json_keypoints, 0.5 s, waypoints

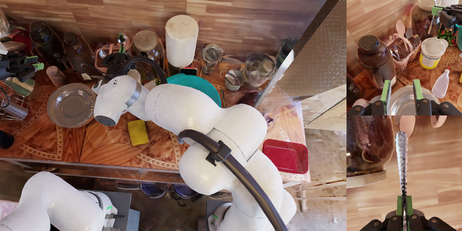R 591 209 289, 97 3 -25, 0 99 11, 8. L 465 482 360, 61 -56 -56, -67 -74 0, 35. Camera -15 -36 1150, 37 2 -93, 8 -100 1
{"right": {"points": [474.9, 205.1, 318.8, 591.1, 194.9, 287.5, 591.1, 222.3, 290.7]}, "left": {"points": [391.2, 549.9, 426.9, 446.1, 462.2, 360.2, 483.2, 502.8, 360.0]}}

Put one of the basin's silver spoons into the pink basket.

{"right": {"points": [489.7, 229.8, 297.4, 607.8, 229.3, 274.0, 606.3, 249.6, 274.5]}, "left": {"points": [391.3, 550.0, 426.9, 446.3, 462.4, 360.1, 483.1, 502.8, 359.9]}}
